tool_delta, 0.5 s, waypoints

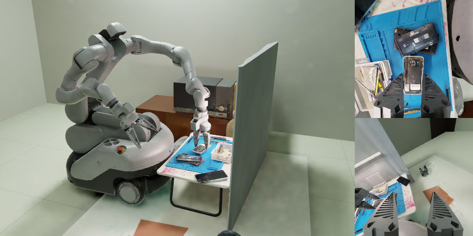R -149 650 1468, 70 65 -28, -60 34 -72, 119. L 148 823 1748, 4 100 6, -83 0 56, 66. Camera 867, 0 34 94, 100 0 0

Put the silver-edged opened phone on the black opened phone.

L565508486506500574493
